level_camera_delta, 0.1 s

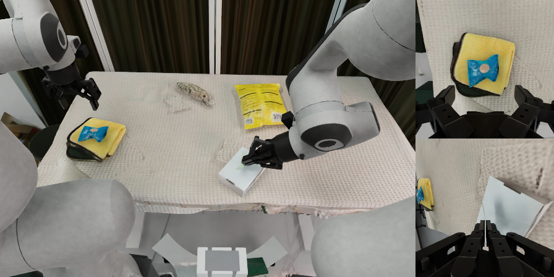R 112 620 443, -69 70 18, 67 71 -20, 3. L -380 537 580, 0 100 0, 100 0 -7, 85. Camera 699, -1 76 65, 100 1 0

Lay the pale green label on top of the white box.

R503514496502501498497 L500500500500500500501
